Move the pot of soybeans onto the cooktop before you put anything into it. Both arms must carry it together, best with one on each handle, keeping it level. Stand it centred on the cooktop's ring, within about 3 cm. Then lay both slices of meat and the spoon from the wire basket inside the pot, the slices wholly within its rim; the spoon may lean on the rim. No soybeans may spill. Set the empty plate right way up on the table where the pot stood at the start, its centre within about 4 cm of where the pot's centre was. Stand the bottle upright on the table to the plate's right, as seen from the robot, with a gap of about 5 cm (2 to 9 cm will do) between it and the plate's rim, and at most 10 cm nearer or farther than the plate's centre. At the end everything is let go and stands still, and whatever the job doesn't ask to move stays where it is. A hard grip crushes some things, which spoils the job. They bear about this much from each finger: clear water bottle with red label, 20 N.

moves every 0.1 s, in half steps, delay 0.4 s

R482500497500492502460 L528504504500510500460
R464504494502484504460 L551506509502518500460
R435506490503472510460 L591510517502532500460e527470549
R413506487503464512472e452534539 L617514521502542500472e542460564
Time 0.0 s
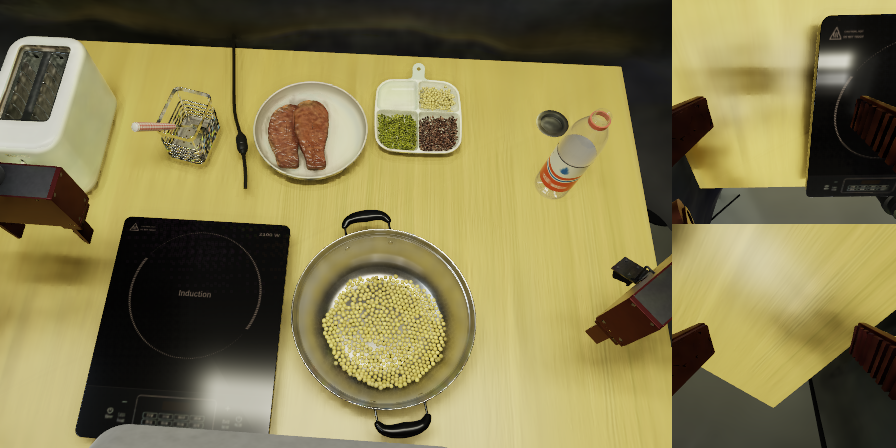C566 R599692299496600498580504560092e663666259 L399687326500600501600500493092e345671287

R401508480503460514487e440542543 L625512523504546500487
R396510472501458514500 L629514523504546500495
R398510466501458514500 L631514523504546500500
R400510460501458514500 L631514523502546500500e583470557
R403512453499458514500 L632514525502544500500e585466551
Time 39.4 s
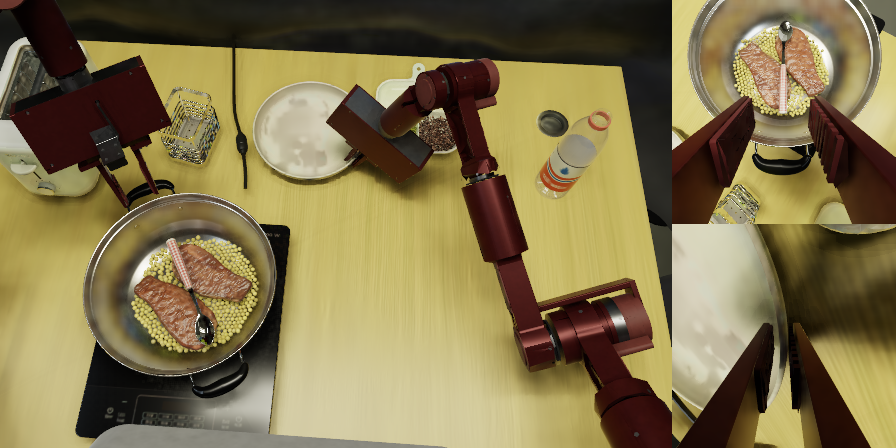C566 R507722379468593521577538449008e572685289 L433673334524587456412500453035e358646310

R500484500
R500466500
R500454500
R500446502
R498466502
R498490502
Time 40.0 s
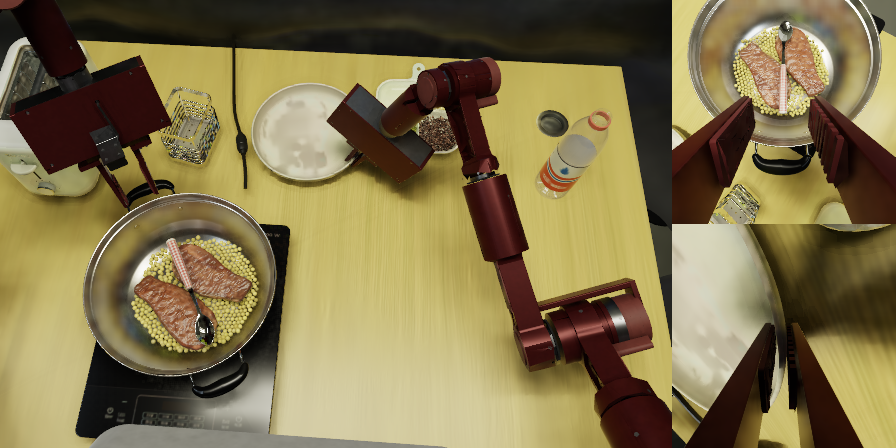C566 R507721378469593520577537448007e572684289 L433673334524587456412500453035e358646310

hold
hold
R515496481500492500494
R530492464500484500494
R551488441498474500494
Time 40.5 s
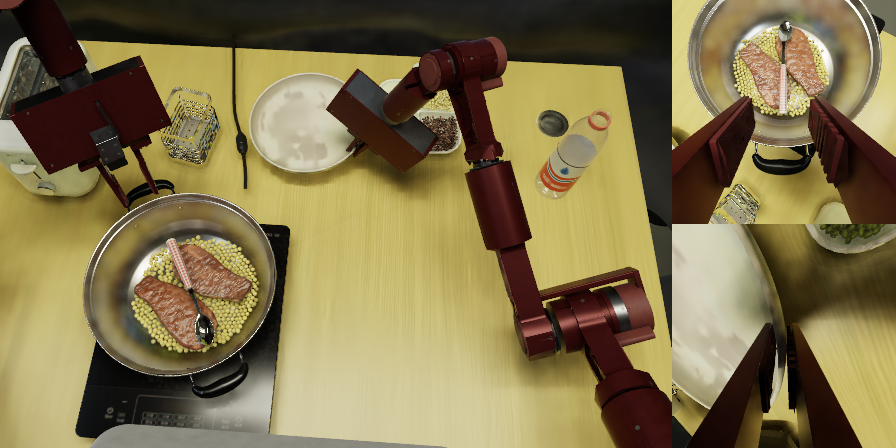C566 R508713378469593520578537449007e572682291 L433673334524587456412500453035e358646310

R568484422500466500494
R577486410500460500494
R577486404500458500494
R572490400500456500494e554532465
R568496394498452500494e554528463
R554506387498450500494
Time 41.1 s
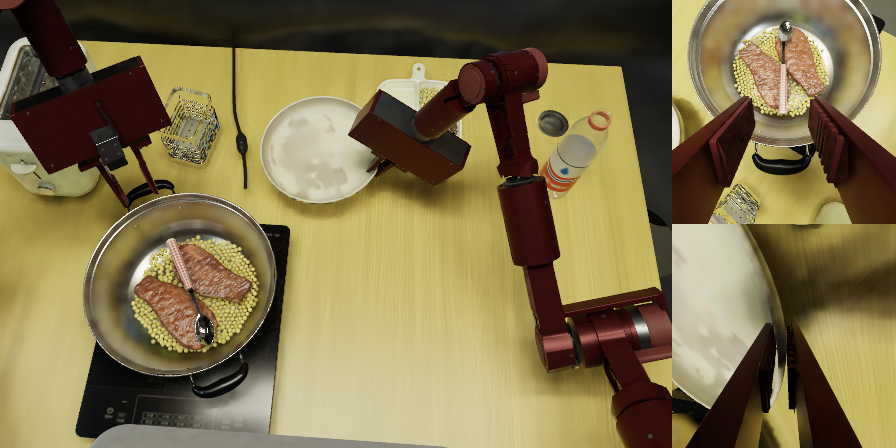C566 R518709364465593512588537469007e581687287 L433673334524587456412500453035e358646310

R544512383500448500494
R529524380500446500494
R519532381498446500494e568518460
R511550417498462500494e568512464
R510566455500480500494
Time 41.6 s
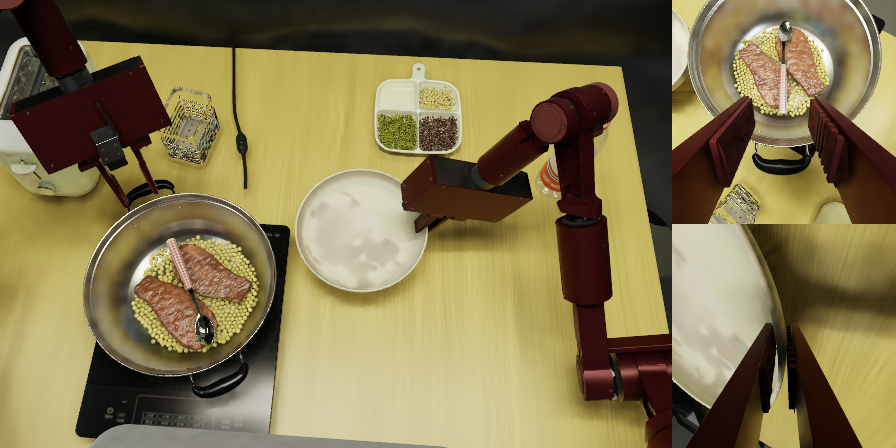C566 R535708336463593495592537511007e596695278 L433673334524587456412500453035e358646310

R505552480500492500494
R502532494
R500514500e520494501
R500504500e518492505
hold
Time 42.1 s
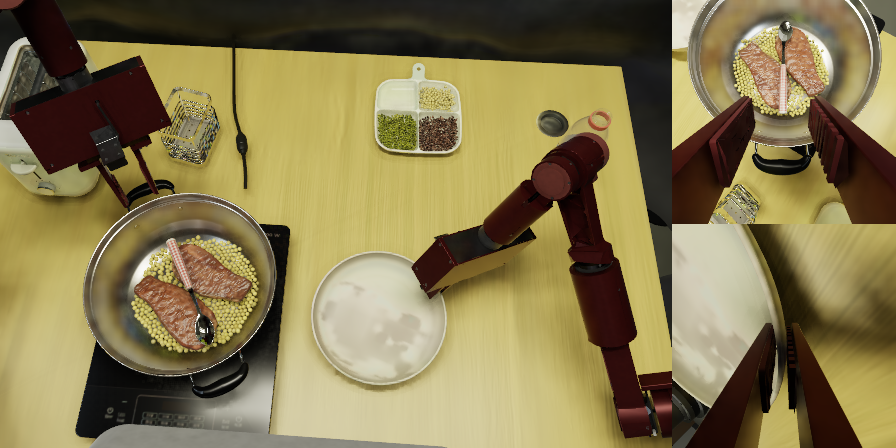C566 R539719314466593483583538541007e608700268 L433673334524587456412500453035e358646310

hold
hold
R502500502500500500539
R502500502500500500539
R506480504500500500522
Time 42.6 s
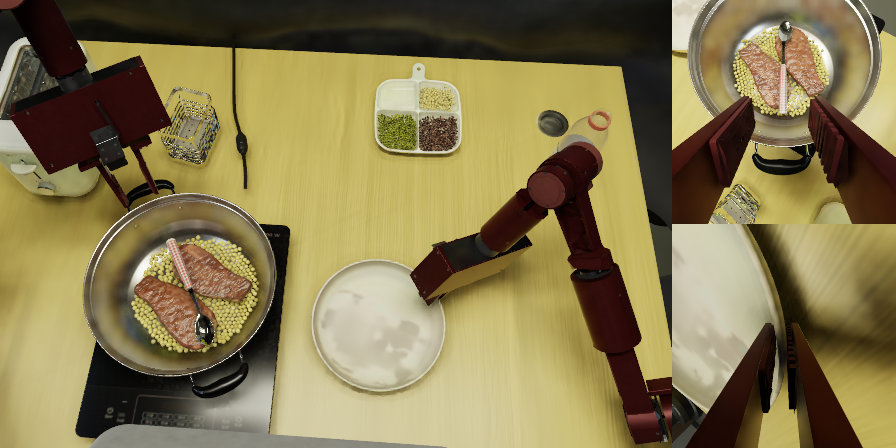C566 R539722314466592482583538541007e611700267 L433673334524587456412500453035e358646310

R512462505
R525434515e530464542
R535412520504498500500e539448556
R552396537514490499500
R559388547520482501500
R565386552524478503500
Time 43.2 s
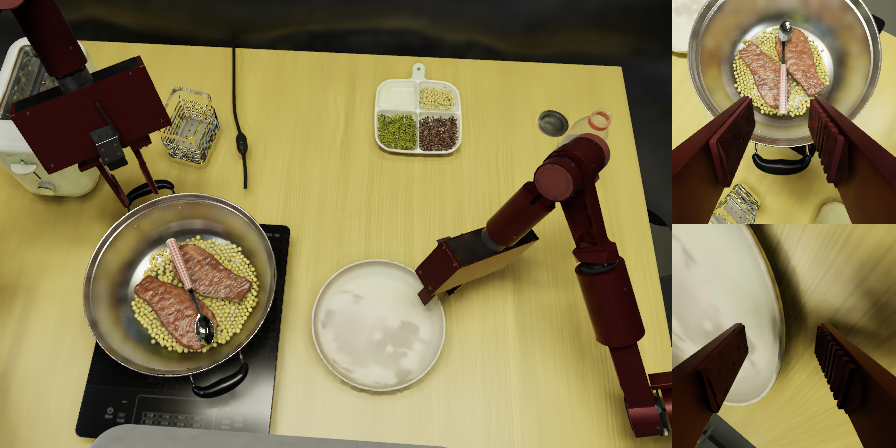C566 R541717315466592482582538542045e612698270 L433673334524587456412500453035e358646310

R567390554526478503500e561422547
R569394558528478504500e568420534
R573396560530476506500
R582408566531474510500
R590420571533474512500
